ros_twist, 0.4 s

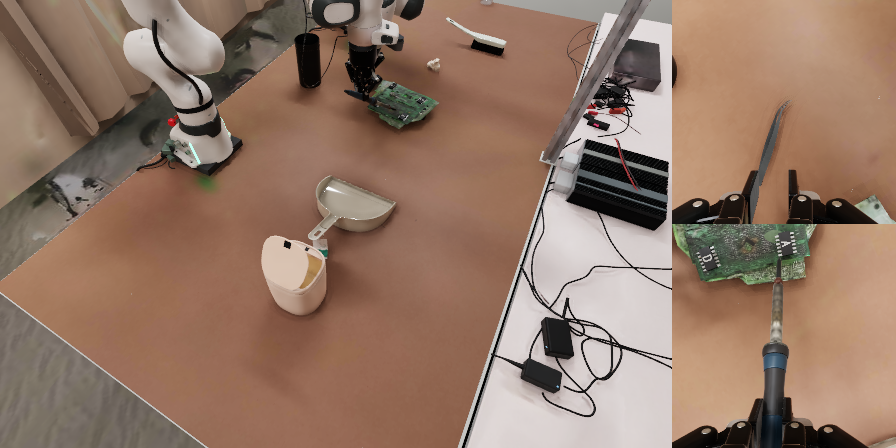R 411 -244 194, 1 7 -100, 93 -37 -2, 19. L 265 39 73, -31 25 -92, 66 75 -2, 26. Camera 850 -1140 859, -32 52 -79, 87 50 -2

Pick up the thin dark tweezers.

right_twist: {linear: {x: 0.001, y: 0.000, z: -0.002}, angular: {x: 0.00, y: 0.00, z: 0.00}}
right_gripper: {position: 0.000}
left_twist: {linear: {x: -0.031, y: -0.006, z: -0.057}, angular: {x: 0.00, y: -0.01, z: -0.39}}
left_gripper: {position: 0.026}
